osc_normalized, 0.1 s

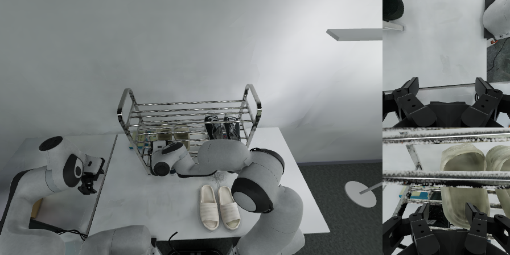R 498 204 274, 76 22 -62, 19 -98 -12, 55. L 244 452 368, 1 -3 -100, -100 6 -1, 85. Camera -81 -4 1135, 65 1 -76, -1 -100 -2

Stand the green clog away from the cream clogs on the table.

[0.045, 0.008, -0.014, 0.054, -0.023, 0.005, 0.24, 0.000, 0.000, 0.000, 0.000, 0.000, 0.000, -0.99]
